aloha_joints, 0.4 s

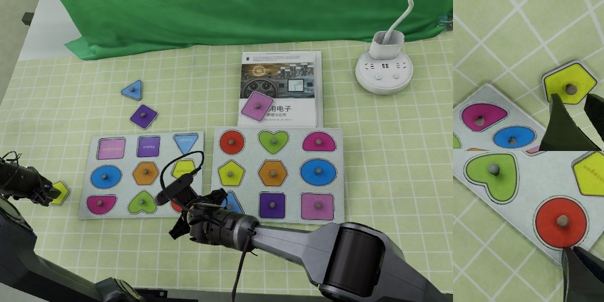R joints 71 128 -93 -23 36 43, 222 180 19, 34 32 -88, 68 -73 0, 4. L joints 49 106 -70 -13 55 -86, 257 540 36, 13 -11 -99, 61 79 -1, 31. Camera 1 -5 837, 41 13 -90, 6 -99 -12
[0.860, 1.854, -1.214, -0.219, 0.953, -1.501, 0.31, 1.233, 2.239, -1.623, -0.394, 0.630, 0.749, 0.04]

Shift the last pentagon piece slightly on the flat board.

[0.863, 1.868, -1.225, -0.226, 0.954, -1.509, 0.32, 1.234, 2.250, -1.632, -0.385, 0.648, 0.743, 0.04]
